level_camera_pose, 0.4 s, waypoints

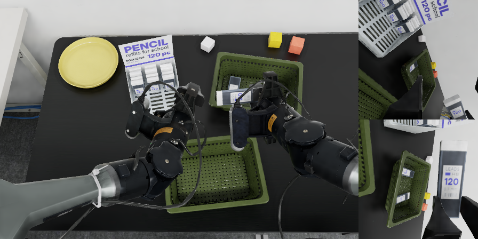R 138 611 331, -19 63 75, -9 -77 63, 31. L -8 607 316, 22 52 83, 36 -83 42, 75. Camera 847, -3 91 42, 100 4 0
R534653333481563575491423563031 L498652329522552583536417542075

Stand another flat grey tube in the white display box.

R534652332481563576488422561021 L512650325541553574489422561075
